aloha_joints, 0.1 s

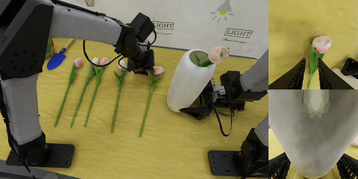R joints -2 114 25 5 -88 -84, 204 -147 40, 4 100 -6, 100 -4 0, 87. L joints -41 117 80 -28 13 -44, 326 -29 41, 14 -43 -89, -4 -90 43, 28. Camera -90 -1 544, 55 5 -84, 5 -100 -3
[-0.721, 2.045, 1.392, -0.497, 0.225, -0.772, 0.30, -0.034, 1.986, 0.430, 0.086, -1.530, -1.466, 0.93]

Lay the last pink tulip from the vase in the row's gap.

[-0.693, 1.878, 1.385, -0.654, 0.226, -0.708, 0.29, -0.035, 1.982, 0.431, 0.082, -1.547, -1.464, 0.86]
